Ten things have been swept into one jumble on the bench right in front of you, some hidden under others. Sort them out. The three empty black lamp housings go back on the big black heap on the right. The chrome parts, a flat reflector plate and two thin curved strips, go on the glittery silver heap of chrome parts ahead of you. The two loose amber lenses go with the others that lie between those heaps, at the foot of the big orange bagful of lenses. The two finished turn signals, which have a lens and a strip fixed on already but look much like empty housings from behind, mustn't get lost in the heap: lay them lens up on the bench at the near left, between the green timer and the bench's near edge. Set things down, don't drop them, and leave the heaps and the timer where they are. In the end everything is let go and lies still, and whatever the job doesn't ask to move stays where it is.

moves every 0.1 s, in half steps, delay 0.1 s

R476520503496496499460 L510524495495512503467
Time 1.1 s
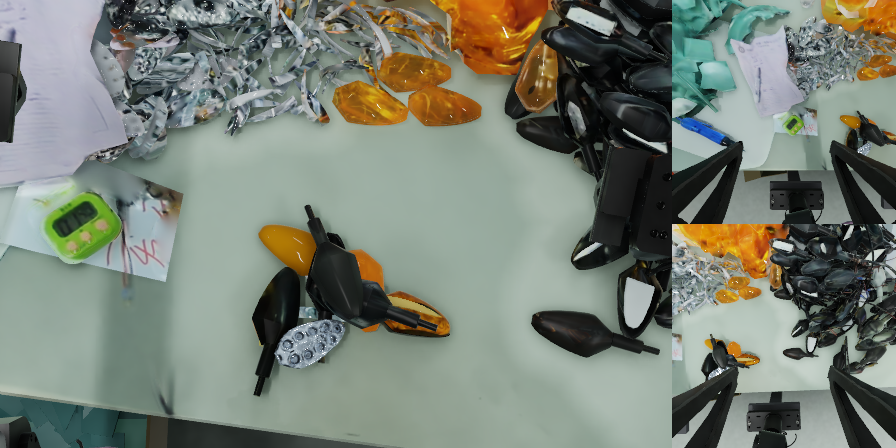C568 R576633314508589545599498487090 L438633330505587549599502487090

R455538506493492499460 L521548491489522506467
R451542508493492499479 L522554490489524506482
R450538509496496499500 L525550493492528509500
R451536513500500497500 L522542496496528510500
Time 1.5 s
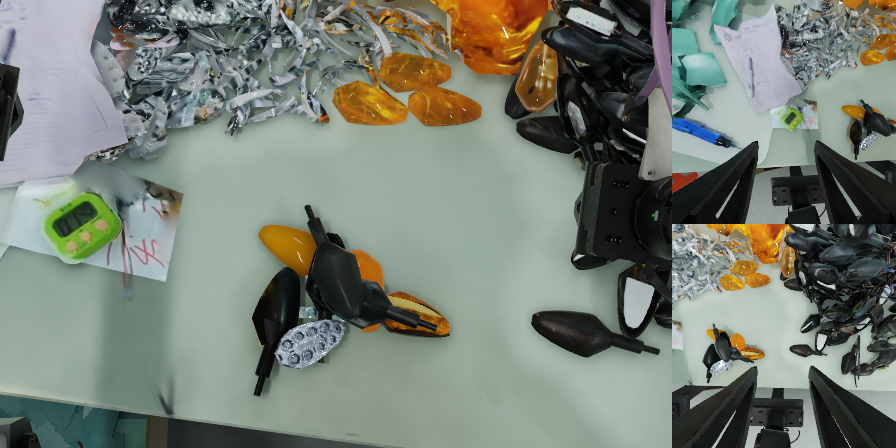C568 R568641314504592539600498494051 L440642328507591541598502479057

R443542514498498496500 L524546494496530510500
R457532513 L518534494498524509500
R460530516500502497500 L517536496496526510500
R456536517500502497500 L518538497496528510500
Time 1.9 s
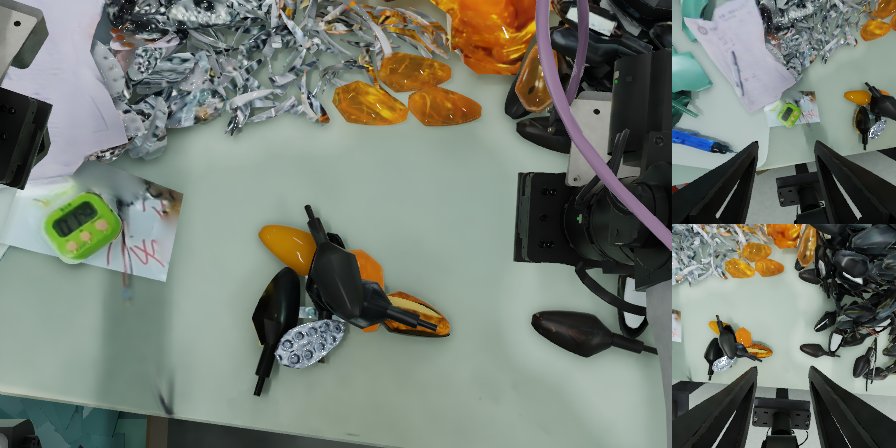C568 R558648315503594535600497499051 L444649327509593536594504466057

R445548518497498497500 L522548493492532512500
R458540514 L515536495495526509500
R460538518496502499500 L514536496492528509500
R455540519496500499500 L515540498491530511500
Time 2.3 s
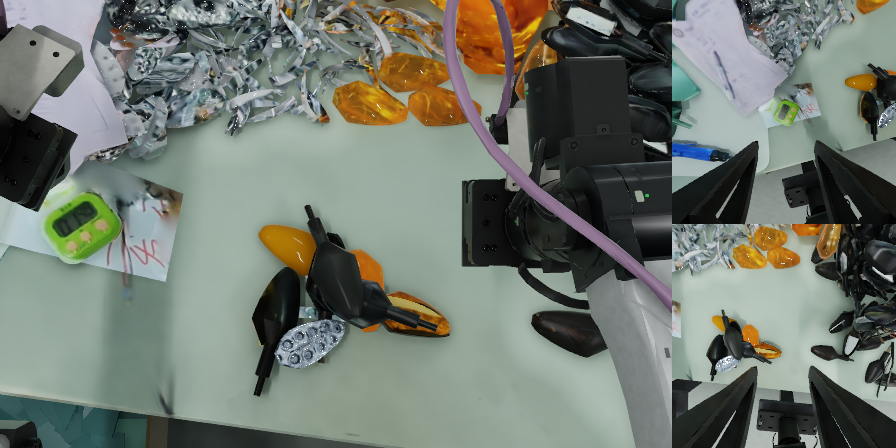C568 R550655316502595532600497503051 L447655326510594532589506454057

R447548518494498498500 L519548493488532511500
R440556514491494498500 L521554491484536512500
R440554517491496498500 L518552492484538512500
R450544518494498498500 L515544495487534512500
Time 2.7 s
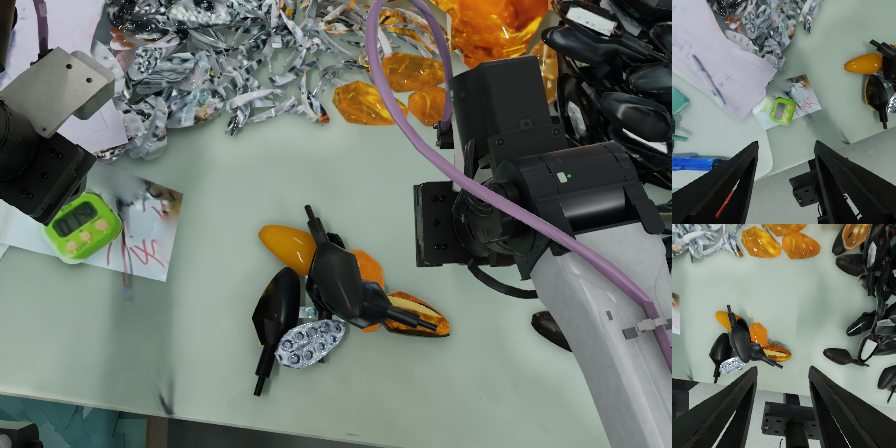C568 R540664318501597526599496509051 L450663325510597523580506440057

R449548516493496499500 L514544491484538512500
R447550515491494498500 L515542489483542514500
R458538511493496499500 L511534491485534511500
R457542510491494498500 L511534488484538512500
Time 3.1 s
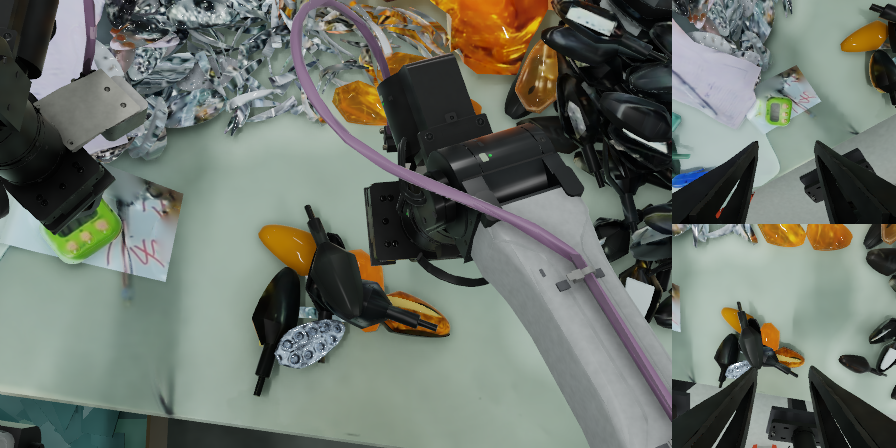C568 R531672319501598520599496515051 L453669325508599515567505426057

R453540512490492499500 L507534485481542513500
R444546512486488498500 L507532485480540514500
R441542513484484500500 L505526486482534511500
R447528515487486502500 L502514489486526509500
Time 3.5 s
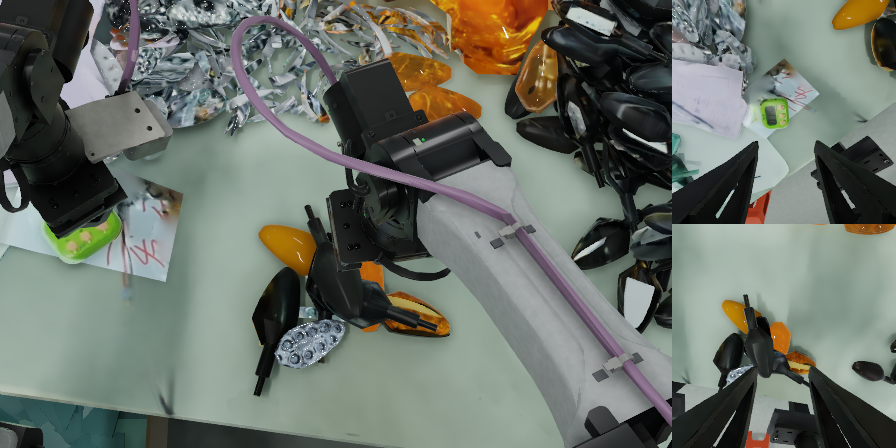C568 R524680320503599512598494521051 L454673325505600507553503415057

R456518514489488504500 L501506490489520506500
R461514511490488502500 L502506489489516506500
R471510506493490502500 L501502490490512505500
R476508500490490502500 L499498492493510505500
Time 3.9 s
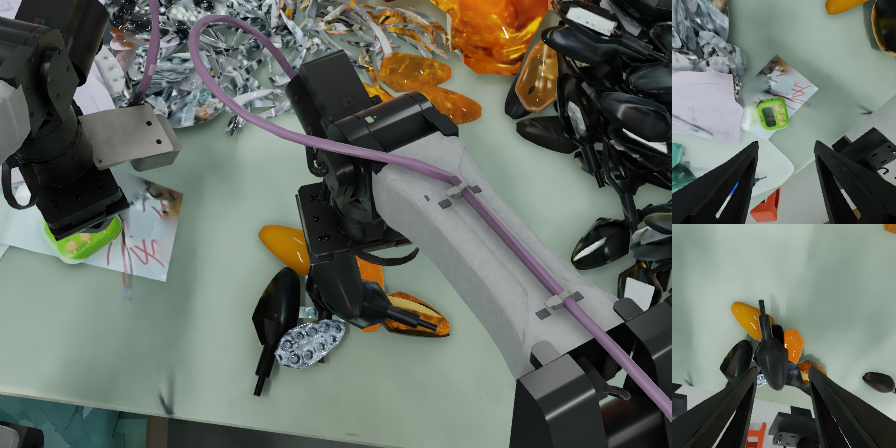C568 R519684322503600507596495526051 L455675325503600504547502412057

R479506500490490502500 L499496492495506503500
R479506500489490501500 L501496493495504503500
R479508497489488501500 L501496493496504502500
R480508493486488501500 L501496493
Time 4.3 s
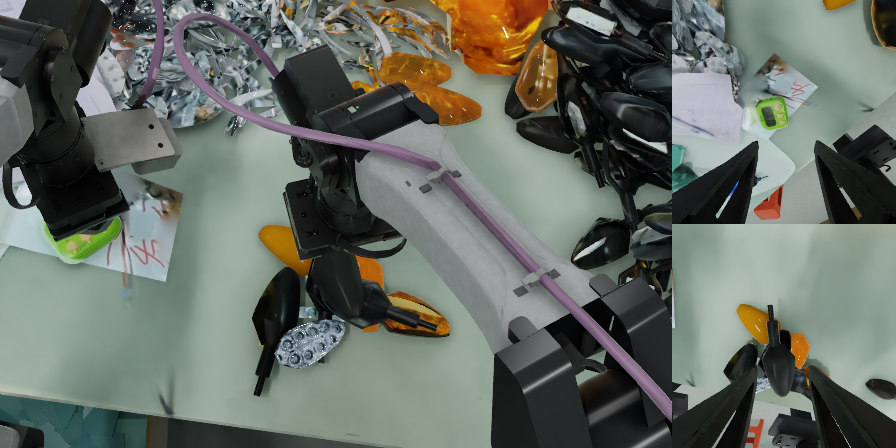C568 R516686323502600505595497530051 L455675324502600503545502411057

R481508494486488501500 L500498494
R484504494489490501500
R488502492492492501500
R492498491492494501500
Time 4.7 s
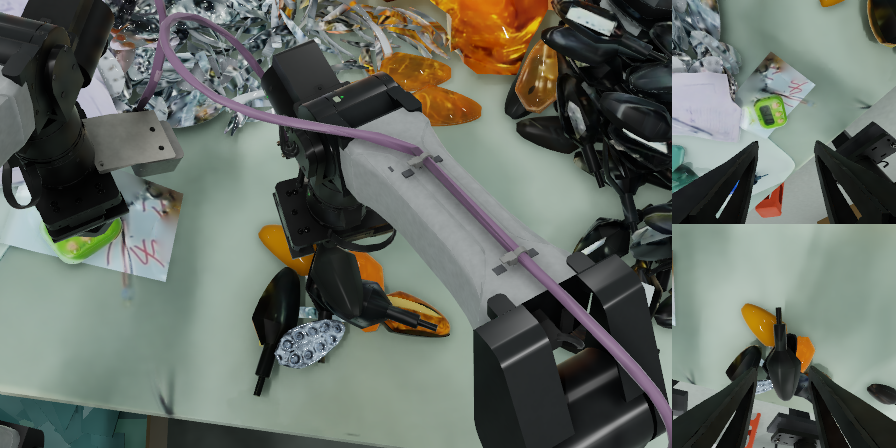C568 R514687324502600502594498533051 L455675324502600502544501410057

R494496492494496500500
R495496493494496500500
R495498493494498500500
R497498495
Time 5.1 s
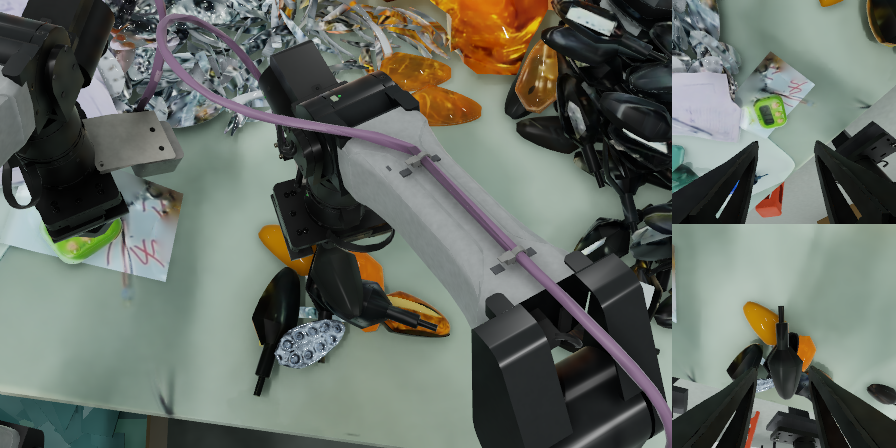C568 R514687323502600500594498534051 L455675324502600502544501410057

R497500495
R498500496
hold
hold
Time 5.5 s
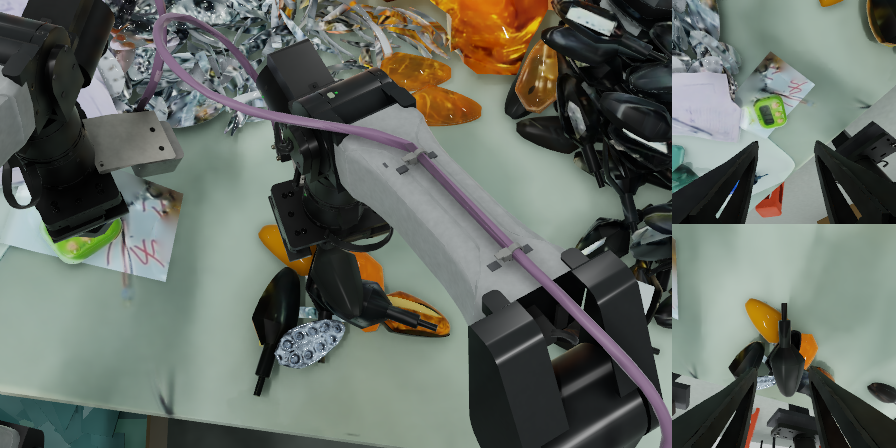C568 R514687322502600498594499535051 L455675324502600502544501410057

hold
hold
R496520520500498500483
R491534535500496500483
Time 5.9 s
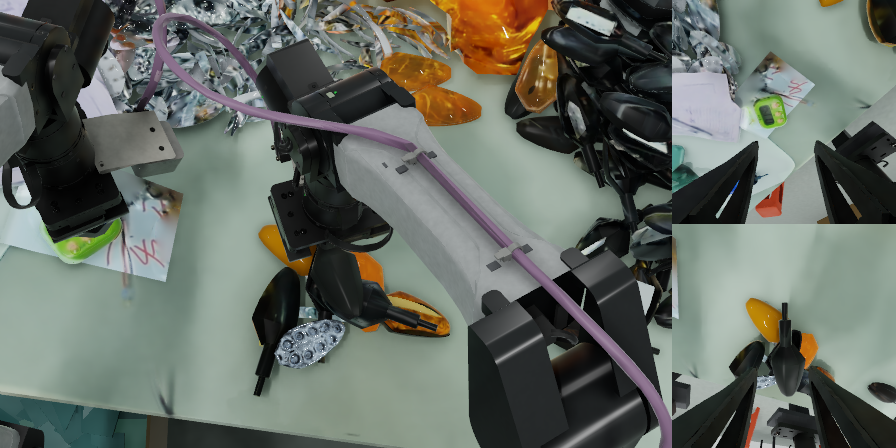C568 R513687323502600498594499535044 L455675324502600502544501410057

R489544543500496500490
R490530533
R495524524506498502500
R497522521506500502500
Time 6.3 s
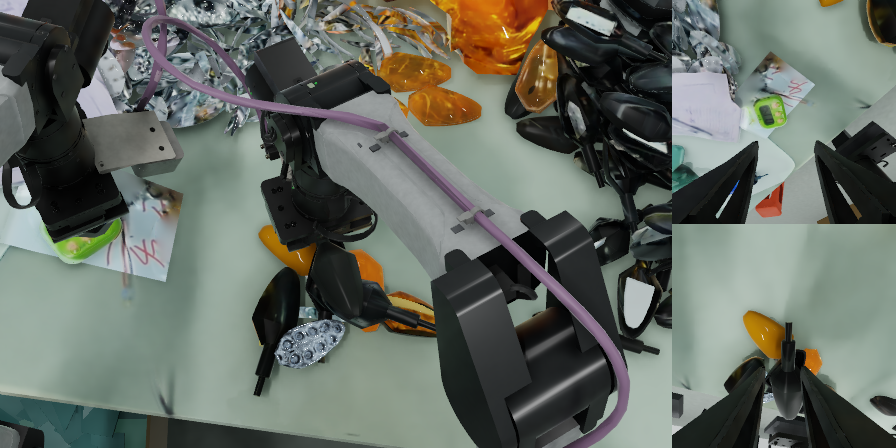C568 R511693326503600496593499538034 L455675324502600502544501410057

R500526518506500502500
R502532513
R505532510
R508530507
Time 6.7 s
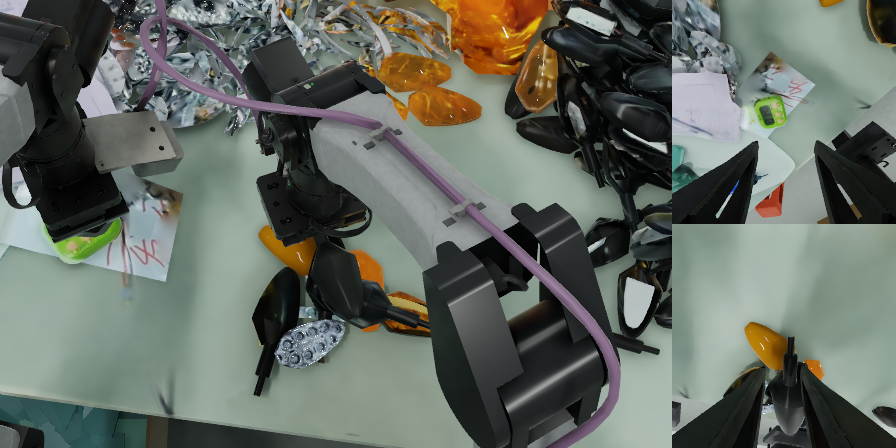C568 R510696329501600499592499538034 L455675324502600502544501410057

R509530502
R510530501
R511530499
R511524499
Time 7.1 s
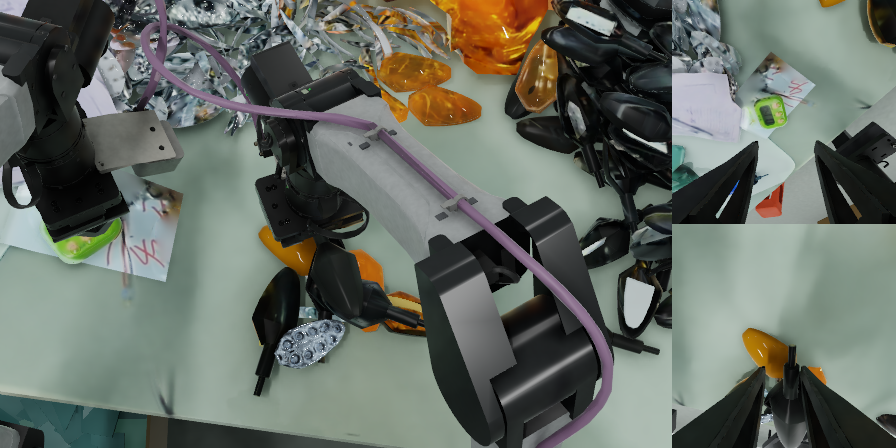C568 R510699329501600499592499539034 L455675324502600502544501410057

R511518499
R511514499
R511512499
R513512498
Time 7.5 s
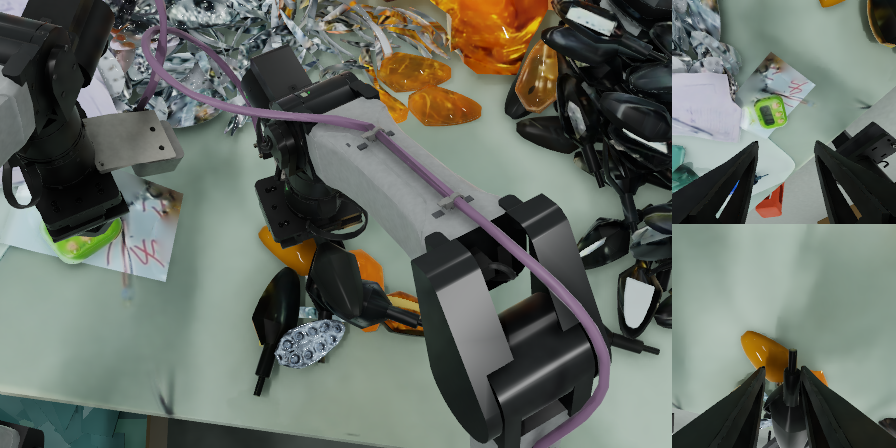C568 R509699330501600499592499539034 L455675324502600502544501410057

R513512498
R511512496
R507508498
R504504498
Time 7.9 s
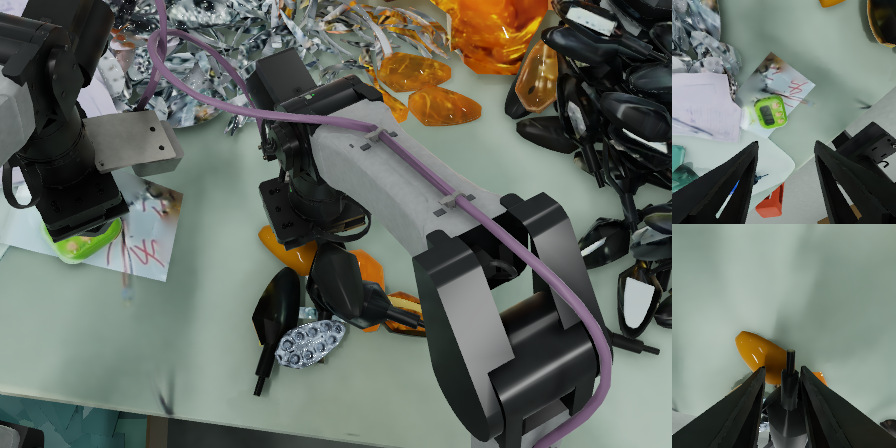C568 R511701329501600499593499538034 L455675324502600502544501410057

hold
hold
hold
R501500498498500499475
R501500498498500499475
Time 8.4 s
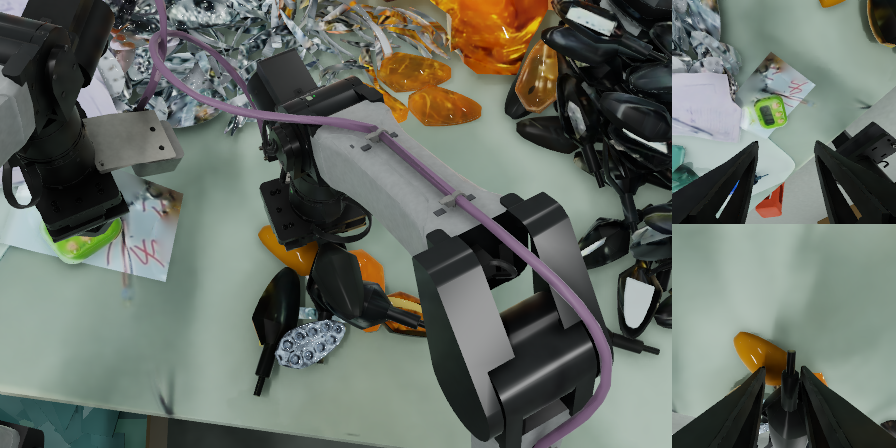C568 R511701329501600499593499538023 L455675324502600502544501410057

R501500498498500499487
R501500498500500500494
R501500498500500500494
R501500498500500500494
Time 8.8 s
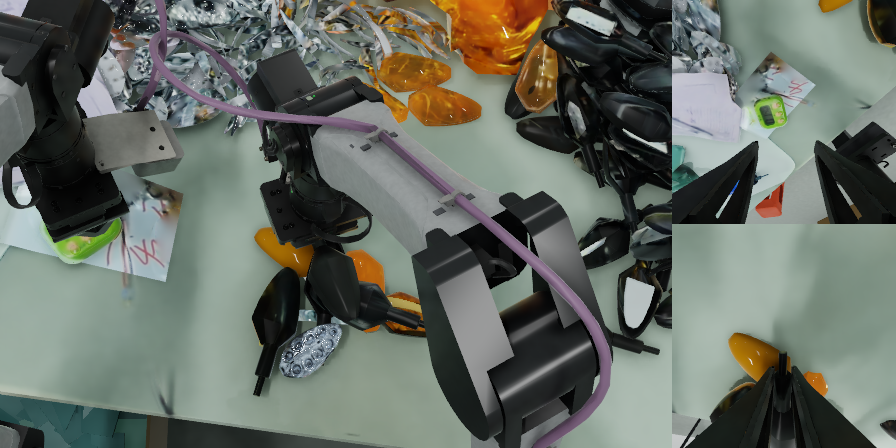C568 R511701329501600499593499538016 L455675324502600502544501410057

hold
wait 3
R504470498500494500485
R507442501500490500490
R518428500500480500490
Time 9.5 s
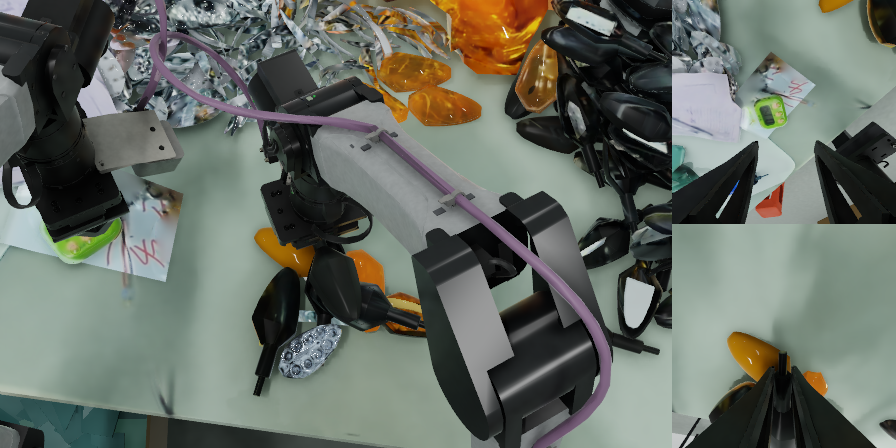C568 R512701328503600496592499539016 L455675324502600502544501410057

R526416507503474503490
R547422507506462505490
R567432502508456507490
R557448502508460507490
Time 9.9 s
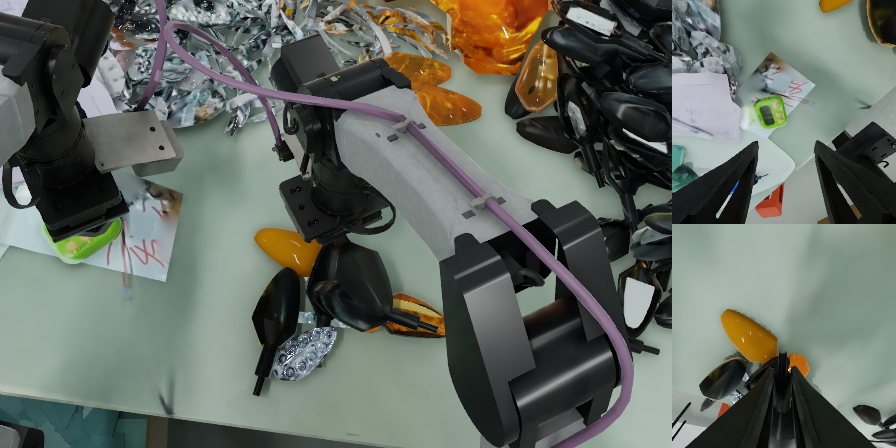C568 R519693329503600496586500551016 L455675324502600502544501410057

R562464493505456504490
R563474494505450504490
R553476493505456504490
R561472500506456505490
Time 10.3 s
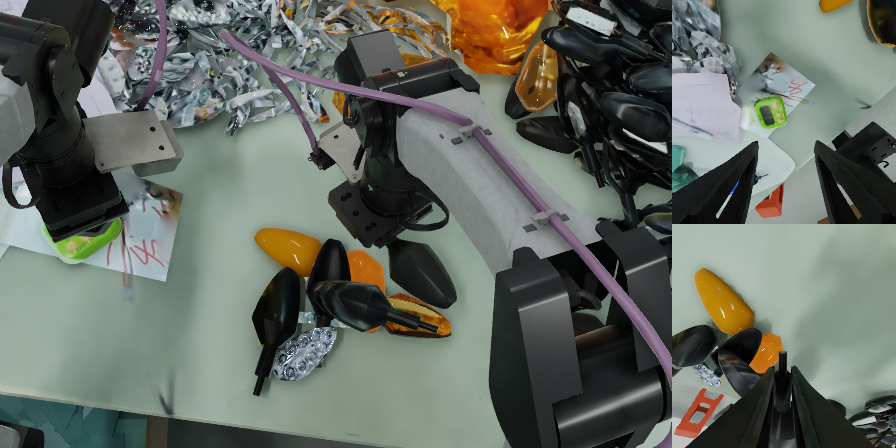C568 R531692326503600494575502566016 L455675324502600502544501410057

R564470503509450505490
R554474499509456505490
R561474500509454505490 L514504493
R564474503509450505490 L527506487
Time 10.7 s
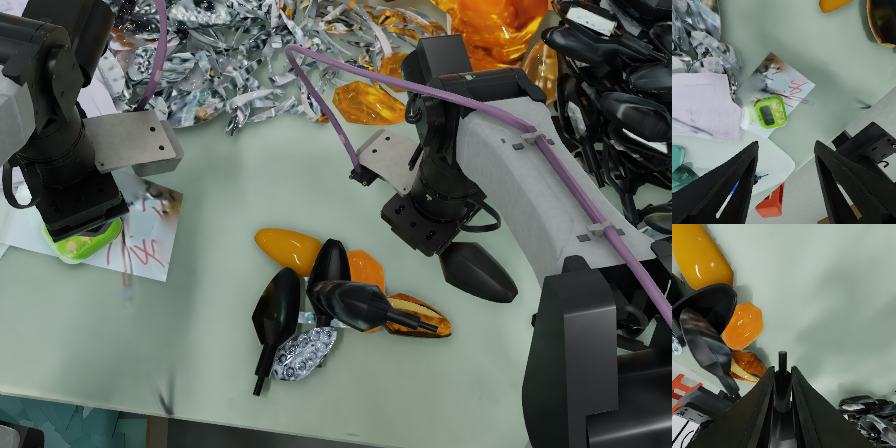C568 R541691325502600494562504578016 L455675324502600502544501410057

R554476505509456505490 L529508485
R558476503509456505490 L542514476
R558476503507452504490 L554518468500494500500
R554476502509454502490 L557516468500494500500
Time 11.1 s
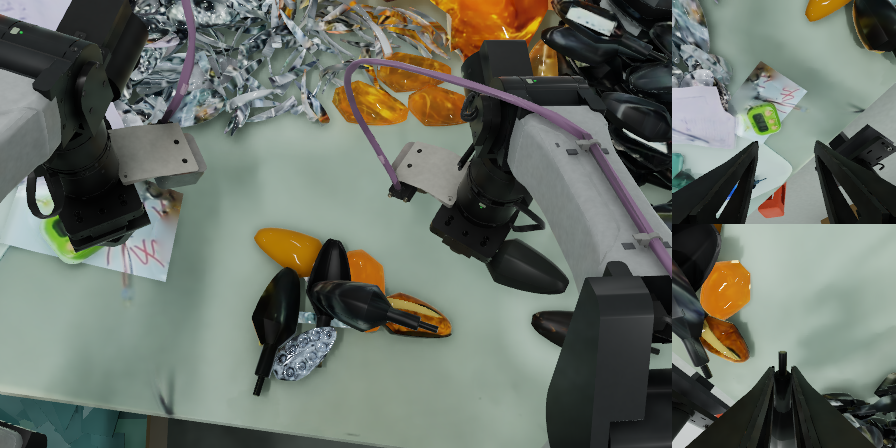C568 R552690324501600494546505588016 L462677321501600500540500408057

R564476503509452502490 L562514469501490498500
R571476501509448502490 L563514470504488498500
R558478503509454502490 L552512474504488498500
R564478505507450501490 L556514472503488500500
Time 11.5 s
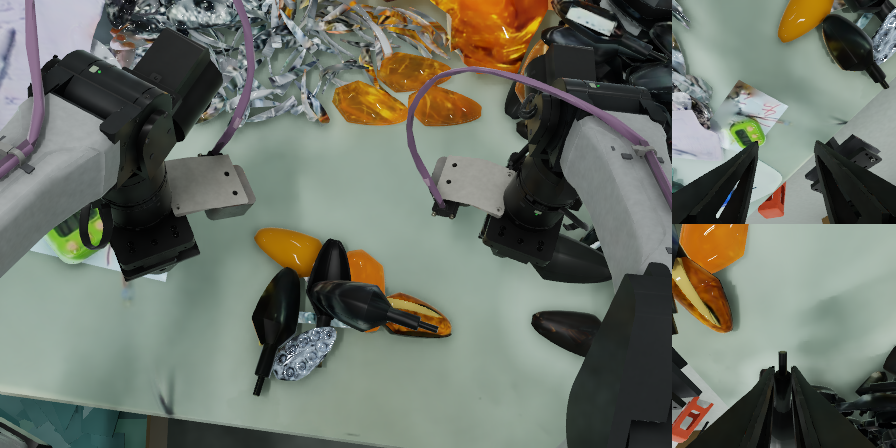C568 R563690323500600494529505596016 L473680315501600500538500408057

R566478510507444501490 L559516472501486498500
R576482519507452501490 L570520465501488498500
R589484529507464501490 L575526462500488500500
R582490534506472500490 L570526465500488500500
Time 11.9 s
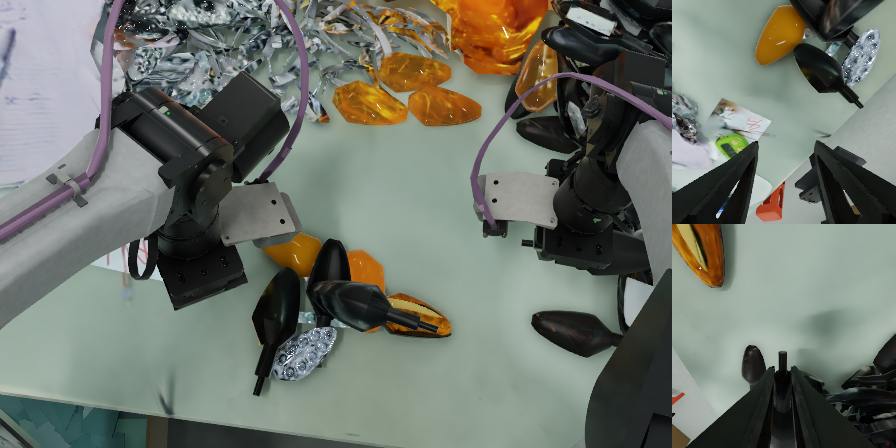C568 R575689324499600496511504599016 L484682309501600501539501408057

R569504534503478500490 L566524470501486498500
R554512529503484500490 L558520476501486498500
R542514528503488500490 L550514482503486497500
R530508526504492498490 L538508490503488497500
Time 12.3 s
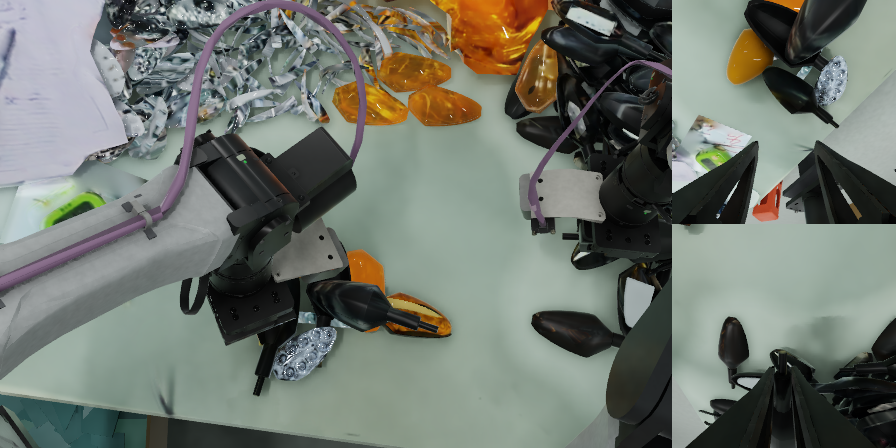C568 R585693326498600495504505600016 L494686304499600500540501408057

R522506527505494497490 L535502496503490497500
R517506526508494497490 L533500499503490497500
R514508523508496497490 L533500499503492497500
R514510520505498497490 L527500500503494497500
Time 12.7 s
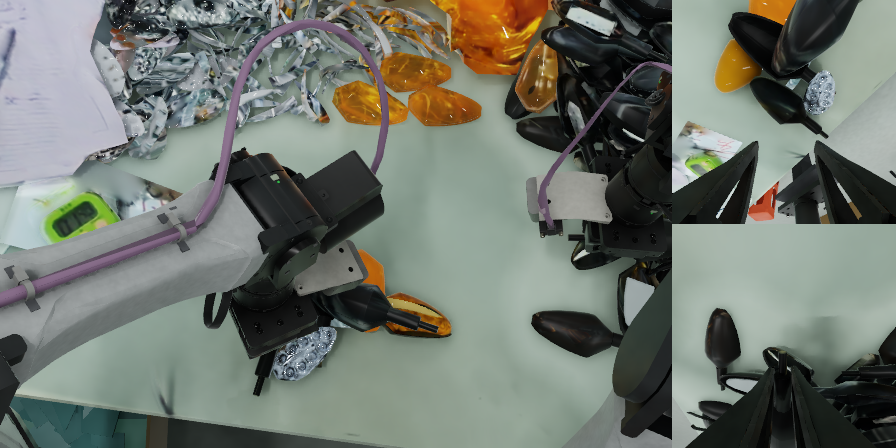C568 R587695328498600496502504600016 L498687302499600500542501409057

R512512516 L524498500503494497500
R509514514 L524498500503494497500
R511514512 L524498500503494497500
R509510511 L521498500503494497500
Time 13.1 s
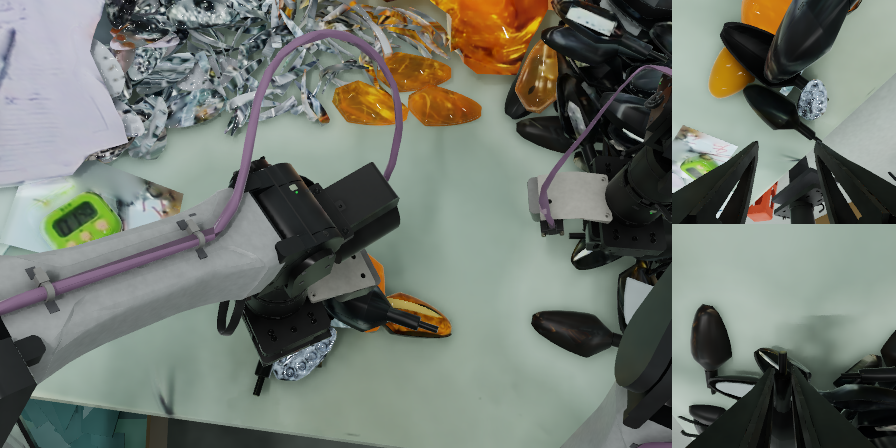C568 R588698329498600496501504600016 L501688301499600501542501409057

R506506508 L516498503503494497500
R506504505 L512496505503496497500
R505504504 L510494506503496497500
R504504501 L509494505
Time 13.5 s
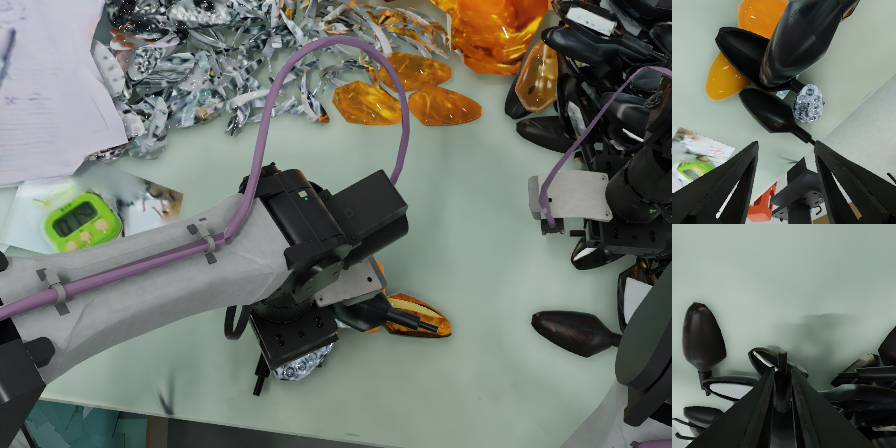C568 R589698330499600497501503600016 L502688300499600501543501410057

R504504501 L509494505
R504504501 L508494507
R502504501 L508496507
R502502501 L505498504
hold
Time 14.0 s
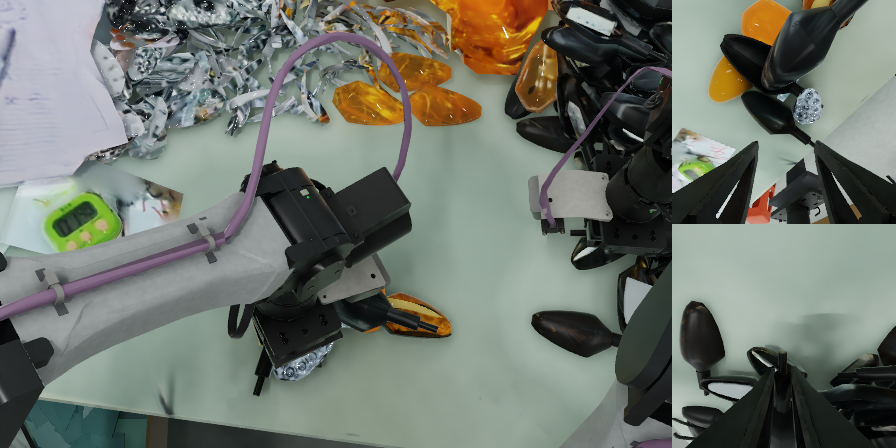C568 R589699330499600498501502600016 L503687301501600502544501410057

hold
hold
R502502501500500500516 L473494513
R502502501500500500516 L446486525
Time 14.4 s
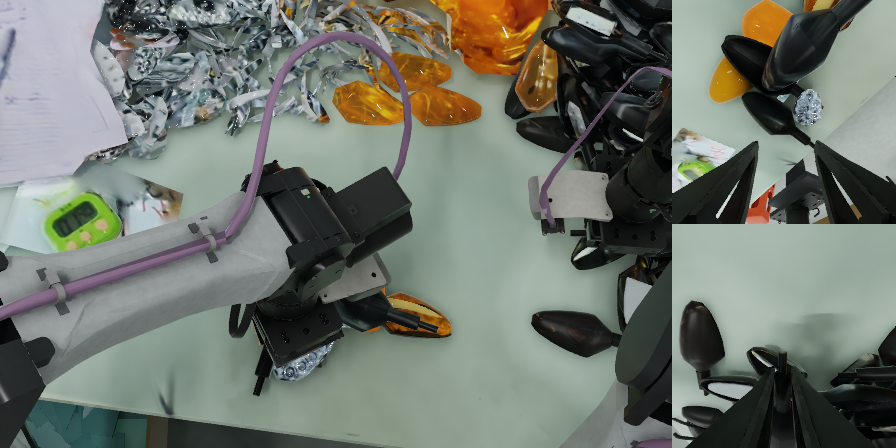C568 R589699330499600497501503600016 L503688301501600502544501410057

R502500501500500500514 L439484527
R499492504 L423478528
R498486506 L415478524499506502500
R498488506 L404478525497508503500
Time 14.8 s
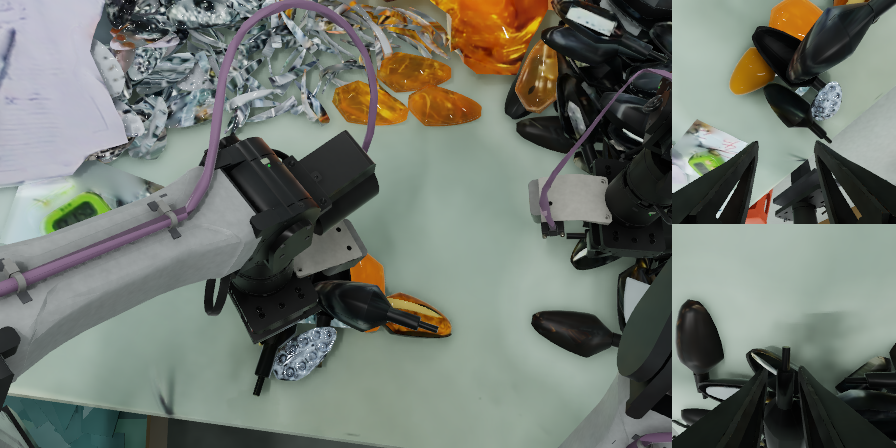C568 R589701329499600496502504600030 L494685307502600503547502412057

R498488506 L420484515497508503500
R498480506 L423484512497512503500
R499472504 L420484513497512503500
R499464504 L409480519496510505500
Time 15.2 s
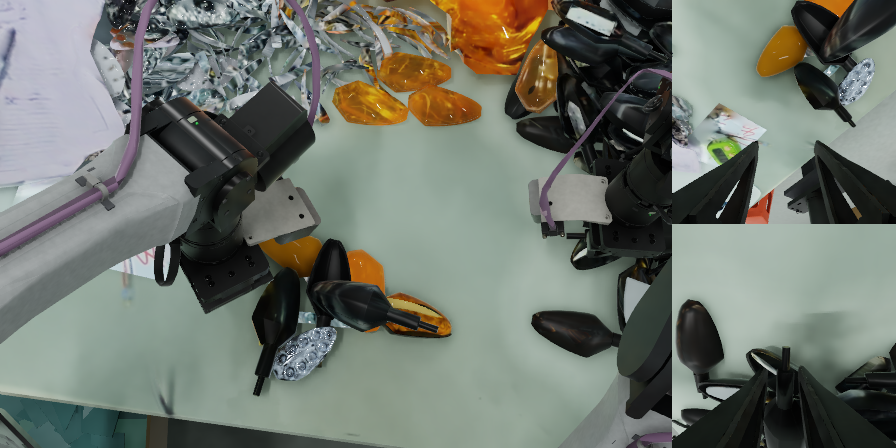C568 R589700329499600496502504600030 L484682313502600503547502412057

R497464503 L422484514496510502500
R490448499 L424484511496512502500
R482436493 L423480515496514502500
R482442493 L438480510499510502500
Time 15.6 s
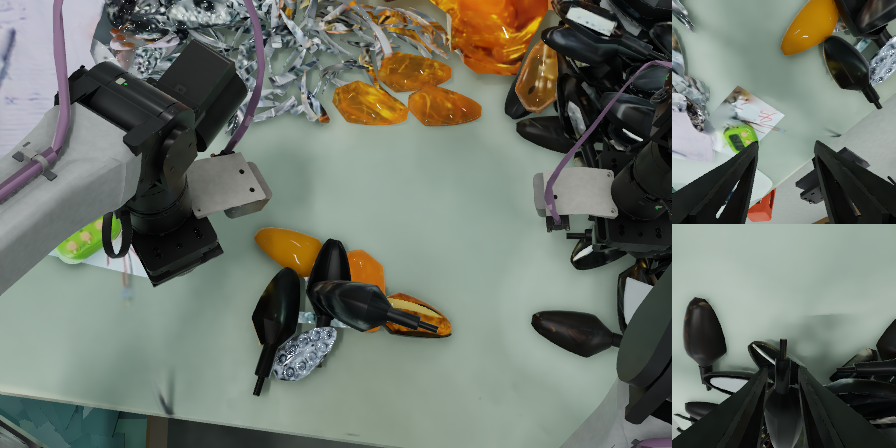C568 R590695330500600497501503600030 L472680318501600502548501412057

R456448483502510501500 L439476513500510500500
R433462473497522503500 L437472517500512500500
R441476473496520505500 L450474512501510498500
R431488466493526505500 L469480505501510498500
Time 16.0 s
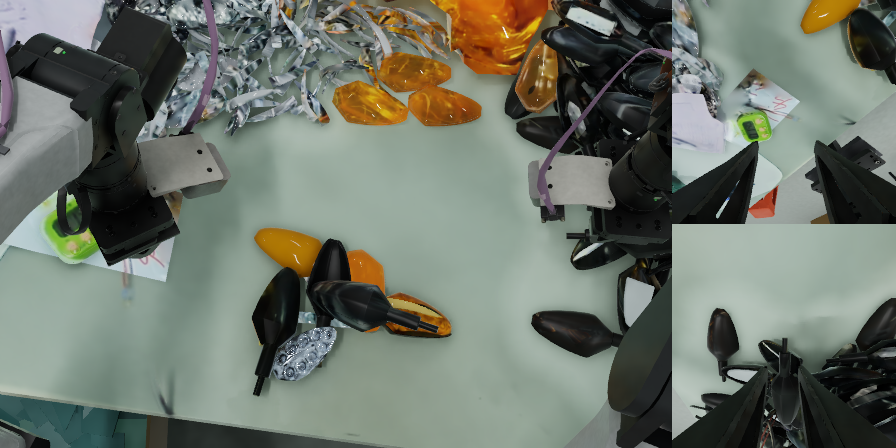C568 R583688329501600499504501600030 L462677322501600502548501413057

R427498463495532506500 L489490491500512500500
R411502457493536508500 L495490490498510499500
R424496468498532506500 L495490490500506500500
R424494474499534507500 L495490490
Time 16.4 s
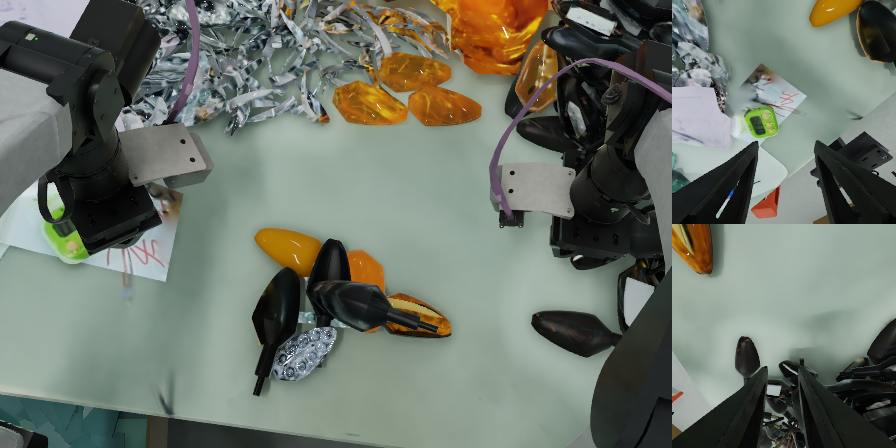C568 R572688324500600496516504599030 L461677322501600501546501411057

R420498470499538507500 L497492492
R410500464498542509500 L497494495
R424498474499534507500 L498498496
R428498477501538508500
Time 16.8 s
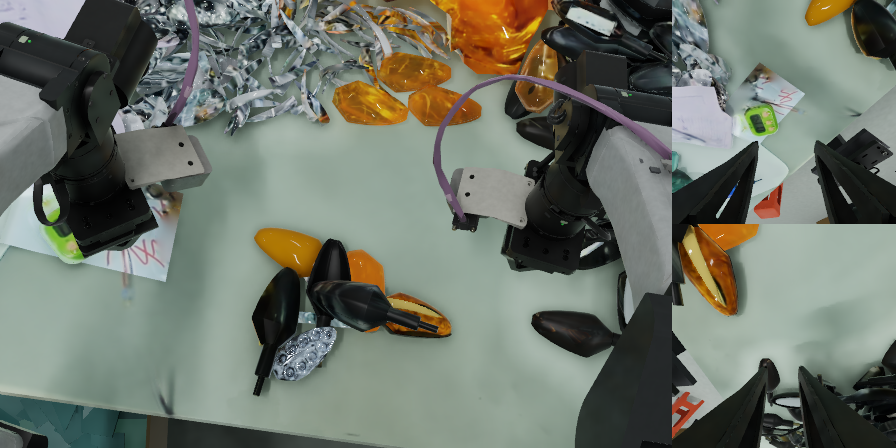C568 R560687320499600495529505596030 L461676321501600502544501410057

R424500474498540509500
R413502466498544509500
R401500467498546509500
R401498467499550510500
